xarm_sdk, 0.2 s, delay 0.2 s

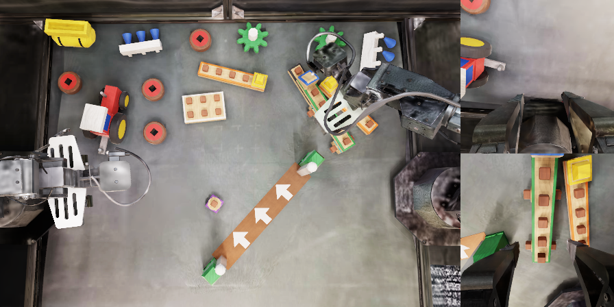R 165 -229 100, -1 0 -100, 54 -84 -1, 53. L 25 272 140, 0 0 -100, -99 -13 0, 45. Camera -6 -8 861, 12 1 -99, 0 -100 -1
right.set_servo_cartesian([165.4, -229.1, 100.5, -179.5, 0.4, 32.5])
right.set_gripper_position(697)
left.set_servo_cartesian([25.4, 271.7, 140.1, 179.7, -0.2, -82.3])
left.set_gripper_position(586)

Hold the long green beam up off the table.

right.set_servo_cartesian([161.6, -231.9, 90.4, -179.9, 0.6, 30.5])
right.set_gripper_position(690)
left.set_servo_cartesian([25.4, 271.7, 140.0, 179.7, -0.3, -82.3])
left.set_gripper_position(597)
